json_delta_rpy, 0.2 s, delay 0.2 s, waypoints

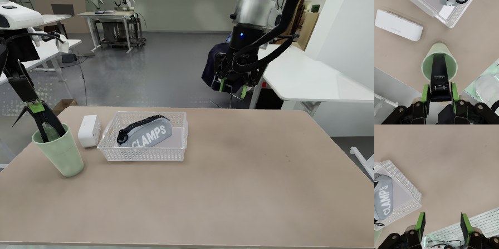R 478 -123 245, -15 10 -98, -55 -83 0, 56. L 384 379 249, -1 0 -100, -75 -66 1, 33. Camera 21 9 484, 78 -1 -62, 1 -100 2

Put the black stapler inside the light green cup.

{"right": {"position": {"x": 0.1, "y": 0.1, "z": 0.0}, "rotation": {"roll": 0.5, "pitch": 0.2, "yaw": -0.2}}, "left": {"position": {"x": 0.2, "y": 0.0, "z": -76.2}, "rotation": {"roll": -0.4, "pitch": -1.1, "yaw": 0.1}, "grip": 0.00}}
